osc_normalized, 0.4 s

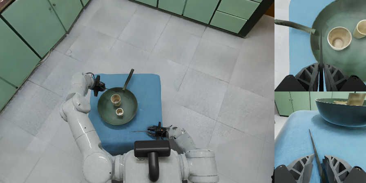R 257 -23 14, 21 90 -39, 97 -23 1, 22. L 539 298 211, 16 -37 -91, -97 13 -22, 5. Camera 9 39 1412, 38 1 -92, -2 -100 -2

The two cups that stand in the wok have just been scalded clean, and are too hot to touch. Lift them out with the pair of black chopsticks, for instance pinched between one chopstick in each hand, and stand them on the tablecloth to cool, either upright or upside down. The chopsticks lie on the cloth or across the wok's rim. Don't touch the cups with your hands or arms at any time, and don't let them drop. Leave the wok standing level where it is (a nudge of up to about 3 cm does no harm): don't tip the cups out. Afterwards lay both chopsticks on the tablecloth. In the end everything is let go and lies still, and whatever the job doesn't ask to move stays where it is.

[-0.002, -0.004, -0.052, -0.002, 0.002, -0.003, 0.41, 0.000, 0.000, 0.000, 0.000, 0.000, 0.000, 1.00]
